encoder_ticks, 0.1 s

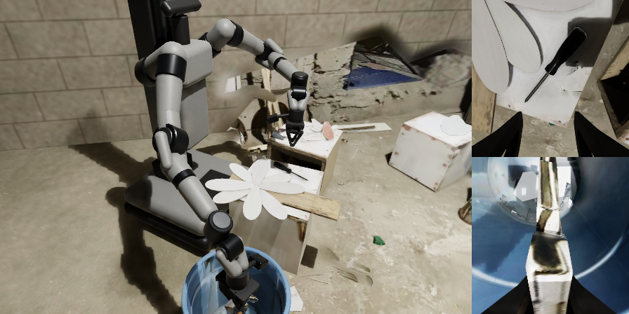R joints -26 33 -5 -48 -56 -6 -66, 521 -482 291, 3 -10 -99, 97 -23 5, 22. L joints -39 57 -47 -116 -32 -28 -74, 446 118 468, 3 -15 -99, -35 92 -15, 45. Torso joints 200. Base. Camera 723 -850 1064, -40 72 -56, 87 48 0
1758,2423,1993,1499,1415,1982,1295,22,1609,2701,1519,728,1679,1733,1207,45,200,0,0,2048

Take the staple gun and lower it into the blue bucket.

1757,2358,2089,1562,1296,1942,1308,0,1594,2697,1519,732,1679,1707,1196,46,193,0,0,2047
